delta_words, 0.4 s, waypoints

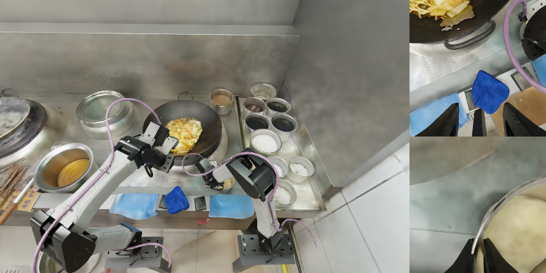R 48 898 447, 4 90 43, 99 -10 11, 7. L -146 625 384, 17 91 38, 91 0 -42, 37. Camera 917, 0 77 64, 100 -1 0

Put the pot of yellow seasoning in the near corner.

R left 5 up 37 away 4 tipaway 1 tipleft 1 close 7 L right 0 tipaway 0 open 1
